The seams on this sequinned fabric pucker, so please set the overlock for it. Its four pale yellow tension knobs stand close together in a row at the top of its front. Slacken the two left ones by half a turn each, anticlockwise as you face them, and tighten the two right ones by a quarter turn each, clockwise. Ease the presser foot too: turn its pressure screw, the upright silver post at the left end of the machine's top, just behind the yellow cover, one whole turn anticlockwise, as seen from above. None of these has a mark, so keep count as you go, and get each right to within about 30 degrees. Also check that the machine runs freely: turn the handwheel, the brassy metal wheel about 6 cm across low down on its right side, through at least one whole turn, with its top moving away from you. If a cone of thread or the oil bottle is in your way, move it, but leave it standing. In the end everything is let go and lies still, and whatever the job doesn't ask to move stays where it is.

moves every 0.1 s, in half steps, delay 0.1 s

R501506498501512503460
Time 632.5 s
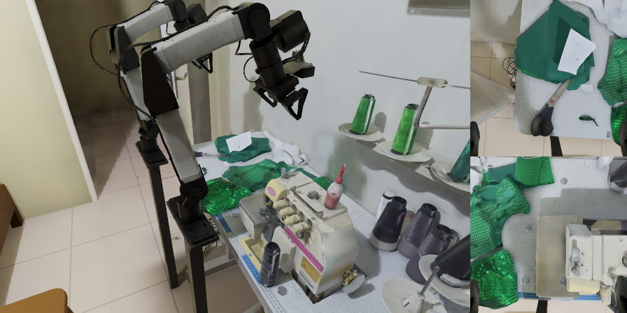C530 R536566424541589519543500410098 L470566541537591518549497413098

R500514494504522506460
R501532485510552514460
R499546478514576520469
R500556470521606524478
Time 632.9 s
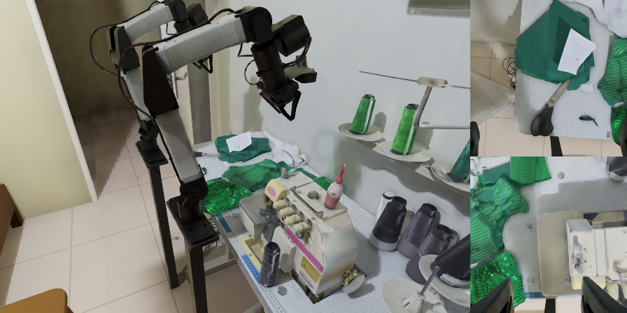C530 R536569422538591516530504405042 L470566541537591518549497413098

R499562468524626528493
R499564466526642528500
R501566462525650530500
R501572460525654532500
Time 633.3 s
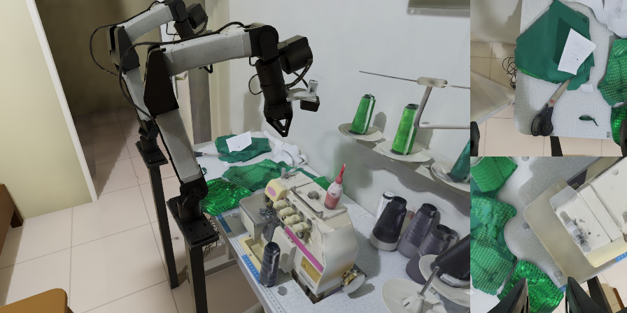C530 R534580418529596505472514405028 L470566541537591518549497413098

R501578460526654535500
R499572460522644533500
R497564465519632530500
R495546477515602522500
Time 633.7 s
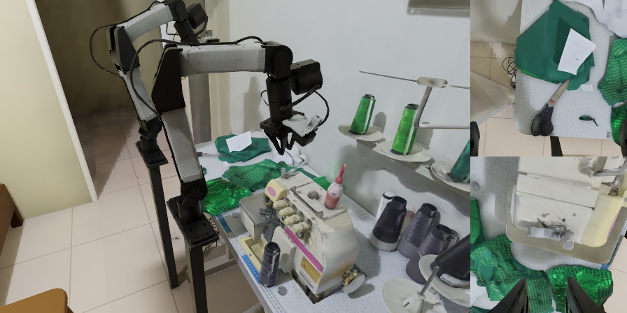C530 R534592413514599501415512449028 L470566541537591518549497413098

R493534485513578517500
R490518492509548512500
R489510494506528508500
R489508496502514507500
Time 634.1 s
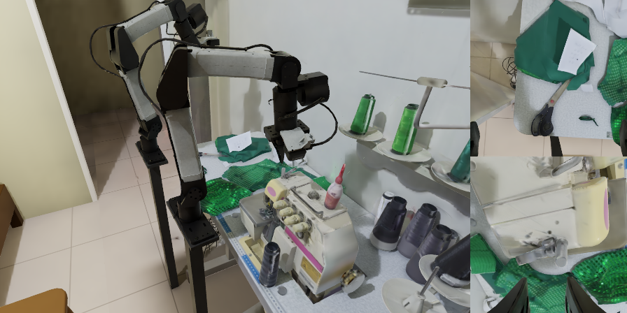C530 R535597411509600504402510485028 L470566541537591518549497413098

R487508495499508508500
R487508495499506508500
R485506495499504508500
R485506495499502508500
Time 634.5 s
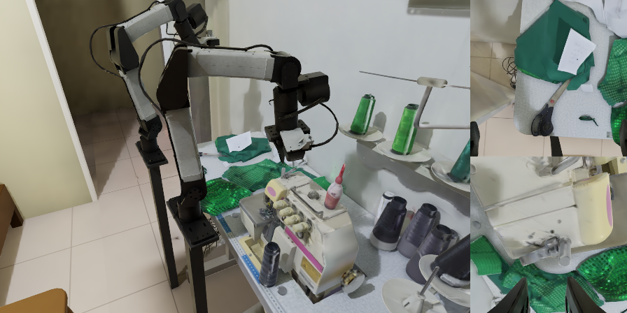C530 R535597411509599504401510487028 L470566541537591518549497413098

R487504495497502508500
R490504499
R494502500
hold
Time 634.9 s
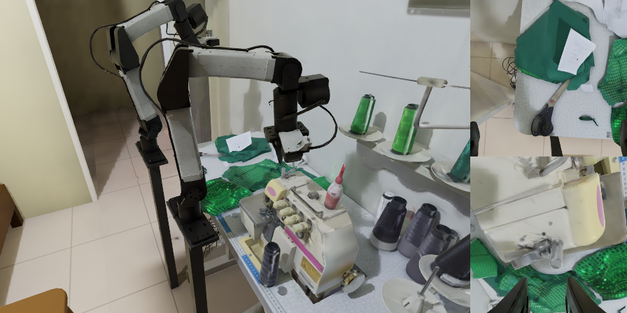C530 R533598411506600504401506489028 L470566541537591518549497413098

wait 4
R499504496499500502500
R498510493
R498518493497500508500
R498524495499500510500
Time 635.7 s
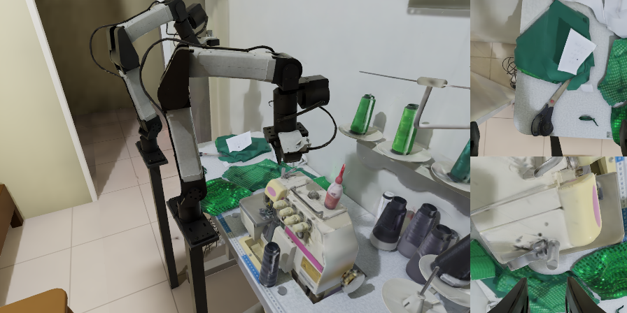C530 R532599411504600503401504489028 L470566541537591518549497413098

R500524494499500510500
R498522493499500510500
R499516496498500506500
R499516497498498506500
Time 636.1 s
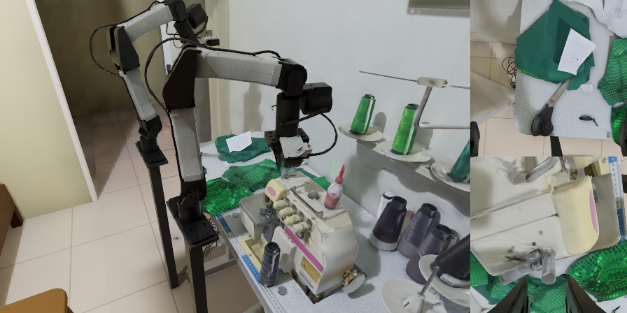C530 R533602410499600502401499490028 L470566541537591518549497413098

R499518497497498508500
R501516498497498508500
R501512498
R499506497
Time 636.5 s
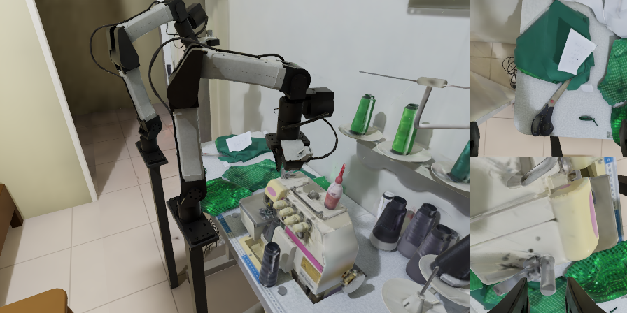C530 R533604410495600502401496490028 L470566541537591518549497413098

hold
hold
R499500497500494500472
R498502499500490500472
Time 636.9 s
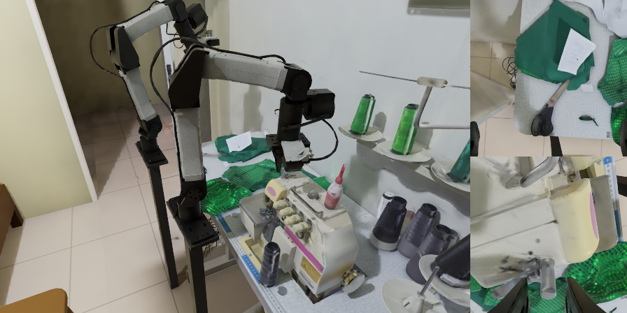C530 R532604410495600501401495489019 L470566541537591518549497413098

R498502499501446498489
R501502498501406496490
R501502498501372496490
R501502498501354496490
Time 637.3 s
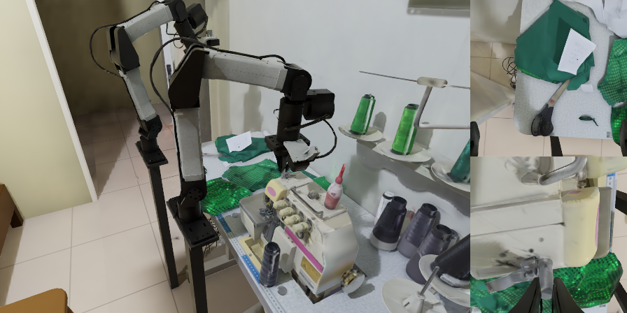C530 R533604410494600500407495464011 L470566541537591518549497413098

R500502500501346496490
R501500498501342496490
R503502499501340496490
R502502501501340496490
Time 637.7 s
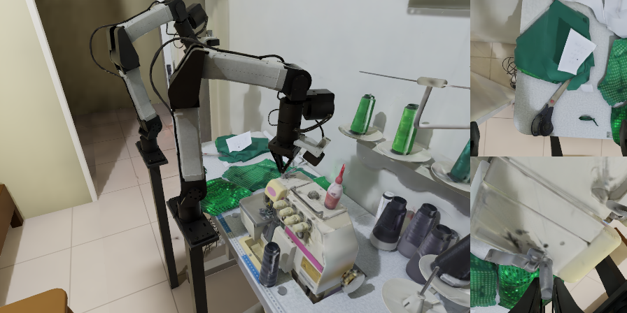C530 R534604409496600497453496412011 L470566541537591518549497413098

R502502501501340496490
R502502501501338496490
R502502501501338496490
R502502501503338497490
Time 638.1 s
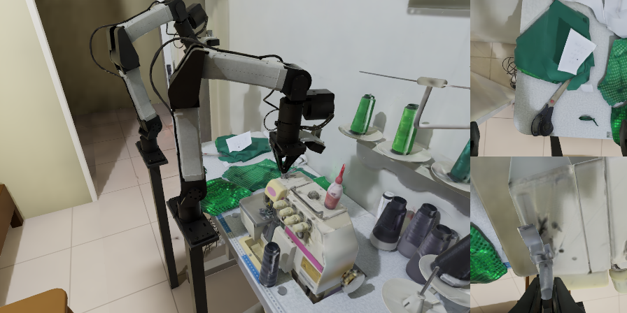C530 R535604409500600497527497404011 L470566541537591518549497413098

R502502501503338497490
R502502501503338497490
R502502501503338497490
R501502503503338497490
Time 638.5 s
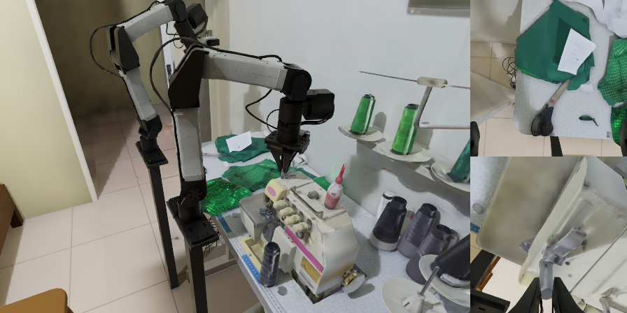C530 R536604411503600498587497450011 L470566541537591518549497413098

R501500503503382497490
R501500503503426499490
R501502503503462499490
R499502502503480499490
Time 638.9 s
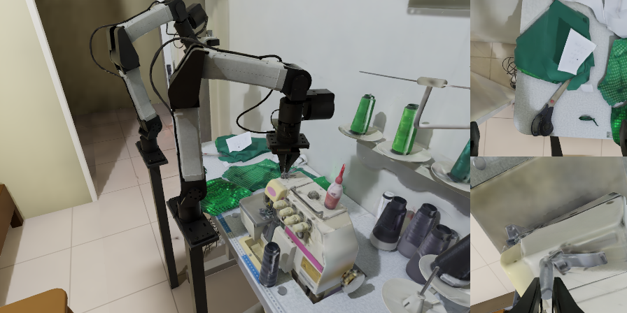C530 R536604412504600501600496503011 L470566541537591518549497413098

R501500503503490499490
hold
hold
R499502502503500499520
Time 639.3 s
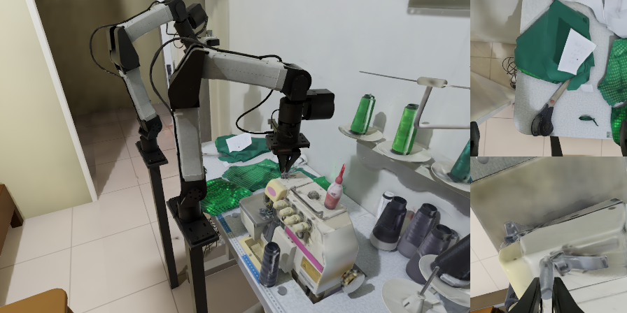C530 R536604412504600501599496510011 L470566541537591518549497413098

R499500502503502499520
R500500500503502499516
R503494503
R503494503
